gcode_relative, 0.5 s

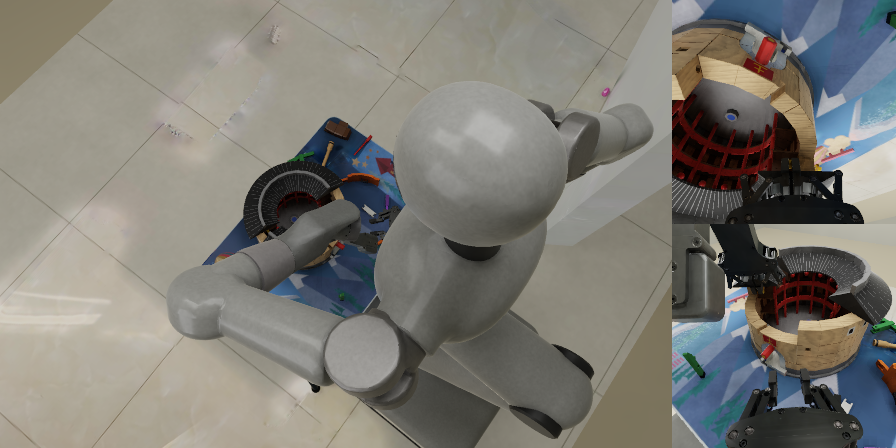R 193 -93 115, 71 62 -34, 66 -75 0, 25. L 306 63 125, 31 14 -94, -59 81 -7, 3. Camera 14 285 1431, 19 -23 -95, -78 -63 0

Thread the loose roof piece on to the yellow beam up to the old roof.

T2 G91 G1 X8.8 Y6.9 Z0.4 A-0.1 B0.1 C-7.2 S1.7
